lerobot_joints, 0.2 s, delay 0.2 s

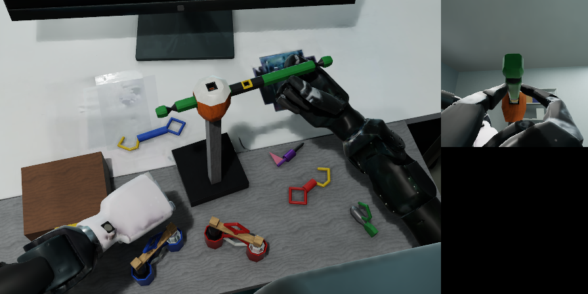R joints -38 -24 20 18 72 0 25, 511 -107 304, -12 70 70, 99 15 2, 13, tips 3 92 172, 5 131 183, -7 91 119, -27 92 121, -46 95 119. L joints -60 60 -75 -21 43 1 -7, 407 128 109, 24 -11 -97, 31 -93 18, 0, tips 14 113 161, 16 140 167, 22 103 108, 41 105 108, 58 110 104. Camera 107 80 868, 47 -10 -88, -20 -98 0
{"right_j1.pos": -38.2, "right_j2.pos": -23.8, "right_j3.pos": 19.7, "right_j4.pos": 18.5, "right_j5.pos": 72.3, "right_j6.pos": -0.4, "right_j7.pos": 25.0, "right_grip.pos": 14, "right_thumb_x.pos": 2.7, "right_thumb_y.pos": 92.3, "right_thumb_z.pos": 171.6, "right_index_x.pos": 5.2, "right_index_y.pos": 131.0, "right_index_z.pos": 183.2, "right_middle_x.pos": -7.4, "right_middle_y.pos": 90.9, "right_middle_z.pos": 119.3, "right_ring_x.pos": -27.5, "right_ring_y.pos": 92.1, "right_ring_z.pos": 121.2, "right_little_x.pos": -45.8, "right_little_y.pos": 95.0, "right_little_z.pos": 119.3, "left_j1.pos": -59.5, "left_j2.pos": 59.8, "left_j3.pos": -74.6, "left_j4.pos": -21.4, "left_j5.pos": 42.8, "left_j6.pos": 0.9, "left_j7.pos": -6.9, "left_grip.pos": 0, "left_thumb_x.pos": 13.6, "left_thumb_y.pos": 112.9, "left_thumb_z.pos": 160.7, "left_index_x.pos": 15.7, "left_index_y.pos": 140.1, "left_index_z.pos": 166.7, "left_middle_x.pos": 21.7, "left_middle_y.pos": 102.7, "left_middle_z.pos": 107.9, "left_ring_x.pos": 41.2, "left_ring_y.pos": 105.1, "left_ring_z.pos": 108.2, "left_little_x.pos": 57.9, "left_little_y.pos": 109.7, "left_little_z.pos": 104.5}

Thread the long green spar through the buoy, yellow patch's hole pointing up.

{"right_j1.pos": -38.3, "right_j2.pos": -19.9, "right_j3.pos": 21.4, "right_j4.pos": 15.8, "right_j5.pos": 70.0, "right_j6.pos": -1.1, "right_j7.pos": 20.4, "right_grip.pos": 2, "right_thumb_x.pos": 2.8, "right_thumb_y.pos": 92.4, "right_thumb_z.pos": 171.6, "right_index_x.pos": 5.2, "right_index_y.pos": 130.8, "right_index_z.pos": 183.1, "right_middle_x.pos": -7.4, "right_middle_y.pos": 90.9, "right_middle_z.pos": 119.2, "right_ring_x.pos": -27.5, "right_ring_y.pos": 92.1, "right_ring_z.pos": 121.2, "right_little_x.pos": -45.8, "right_little_y.pos": 95.0, "right_little_z.pos": 119.3, "left_j1.pos": -59.5, "left_j2.pos": 59.8, "left_j3.pos": -74.6, "left_j4.pos": -21.4, "left_j5.pos": 42.8, "left_j6.pos": 0.9, "left_j7.pos": -6.9, "left_grip.pos": 0, "left_thumb_x.pos": 13.6, "left_thumb_y.pos": 112.2, "left_thumb_z.pos": 161.0, "left_index_x.pos": 15.6, "left_index_y.pos": 139.3, "left_index_z.pos": 166.4, "left_middle_x.pos": 21.7, "left_middle_y.pos": 102.7, "left_middle_z.pos": 107.9, "left_ring_x.pos": 41.2, "left_ring_y.pos": 105.1, "left_ring_z.pos": 108.2, "left_little_x.pos": 57.9, "left_little_y.pos": 109.7, "left_little_z.pos": 104.5}
